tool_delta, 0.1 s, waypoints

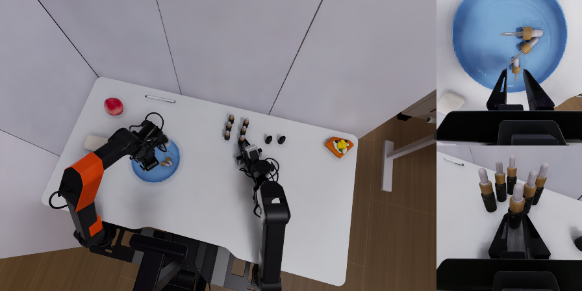R 101 994 338, -35 20 92, 93 -1 36, 22. L -257 957 250, 4 100 3, 57 0 -82, 27. Camera 1021, 0 95 31, 100 0 0

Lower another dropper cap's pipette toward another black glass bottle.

R499502500500501500478 L498498505500499494501
